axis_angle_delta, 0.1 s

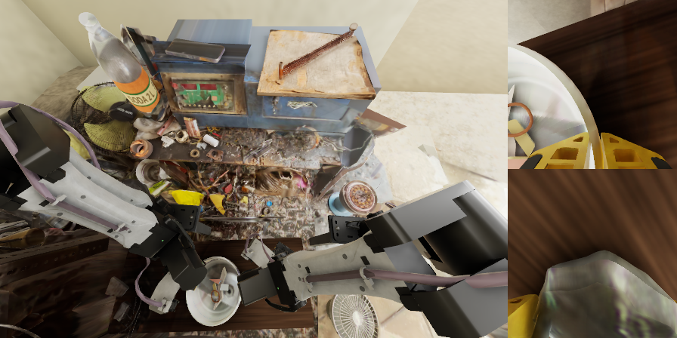R -114 -45 -36, 3 4 -100, 87 -49 1, 71. L -181 202 -5, -58 0 -82, 17 98 -12, 6. Camera -81 -2 586, 43 7 -90, 8 -100 -4

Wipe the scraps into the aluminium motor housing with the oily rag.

right rotation: -0.04 -0.04 1.00 0.1; gripper: 9.4
left position: 0.1 0.0 -0.1; rotation: 0.11 -0.99 0.03 0.4; gripper: 3.8
